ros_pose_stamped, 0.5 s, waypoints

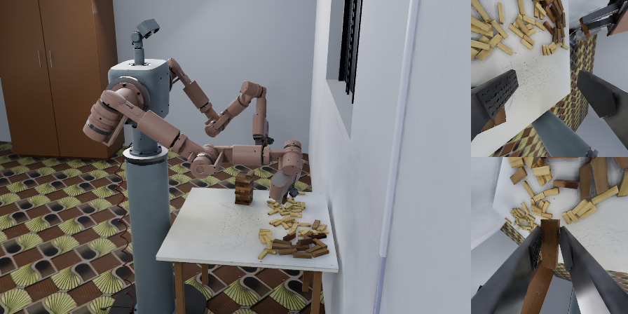R 570 -148 186, -9 55 -83, -58 -71 -40, 24. L 472 97 251, 3 -64 -76, -15 -76 64, 82. Camera 562 -1776 946, -10 93 -34, 99 10 0
right_pose: {position: {x: 0.5704, y: -0.1477, z: 0.1857}, orientation: {x: -0.914, y: 0.281, z: 0.130, w: 0.261}}
right_gripper: {position: 0.0239}
left_pose: {position: {x: 0.4725, y: 0.0974, z: 0.2509}, orientation: {x: 0.937, y: -0.065, z: 0.038, w: 0.342}}
left_gripper: {position: 0.0817}

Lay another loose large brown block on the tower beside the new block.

right_pose: {position: {x: 0.5563, y: -0.0960, z: 0.2751}, orientation: {x: -0.753, y: 0.424, z: 0.288, w: 0.413}}
right_gripper: {position: 0.0124}
left_pose: {position: {x: 0.5073, y: 0.0342, z: 0.3059}, orientation: {x: 0.831, y: -0.027, z: 0.089, w: 0.549}}
left_gripper: {position: 0.0820}
